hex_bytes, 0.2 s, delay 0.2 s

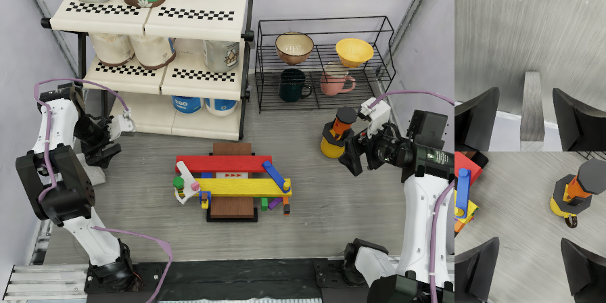R 309 712 448, -43 58 69, 82 -7 57, 75. L -368 831 513, 30 94 12, 31 3 -95, 65. Camera 953, -1 85 53, 100 1 0

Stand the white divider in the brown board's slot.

7FF80D7F67E980480F4497FB8008027FC7F97FC61E
